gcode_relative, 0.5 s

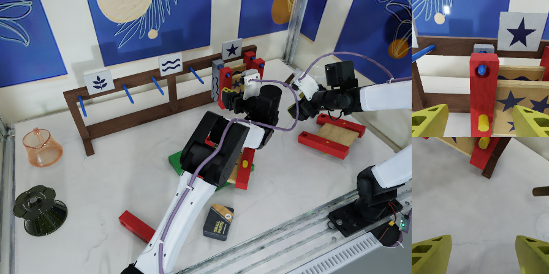R 361 -320 109, 79 9 -61, 36 -87 33, 56. L 466 -143 152, 100 5 0, 5 -100 1, 57. Camera -200 257 693, 65 -29 -70, -41 -91 0

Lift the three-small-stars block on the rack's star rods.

T1 G91 G1 X0.0 Y0.0 Z0.0 A0.0 B0.0 C0.0 S57.0
T2 G91 G1 X18.1 Y-2.7 Z-12.4 A0.7 B0.3 C-0.3 S56.7
